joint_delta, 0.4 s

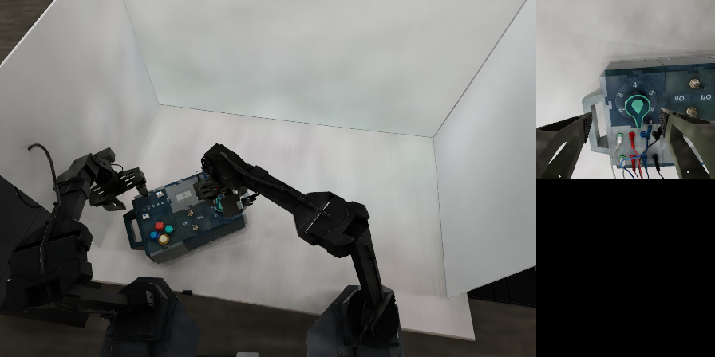R joints 51 27 -17 0 80 -152, 298 93 201, 0 0 -100, -38 92 0, 67. L joints 21 -6 33 -11 62 -2, 289 363 189, 7 -14 -99, -45 88 -15, 67. Camera -98 -33 995, 51 1 -86, 3 -100 1

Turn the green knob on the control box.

R500457535502498498501 L503467521500512501501
